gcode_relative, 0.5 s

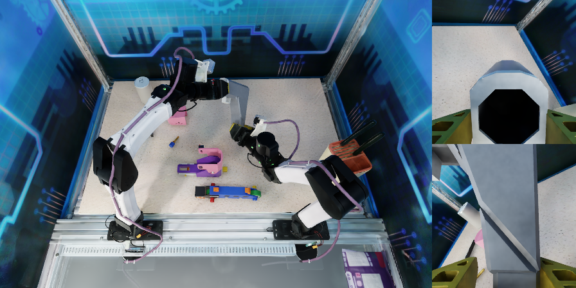R 360 -81 167, 85 50 -16, 30 -72 -63, 41. L 436 -17 294, 50 -72 -48, -45 -69 57, 52. Camera -164 -8 951, 49 1 -87, 0 -100 -2

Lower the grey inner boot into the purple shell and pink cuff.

T1 G91 G1 X-21.9 Y-14.3 Z4.1 A0.1 B0.2 C0.0 S43.0
T2 G91 G1 X-0.5 Y-0.2 Z-0.2 A0.0 B0.0 C0.0 S37.9
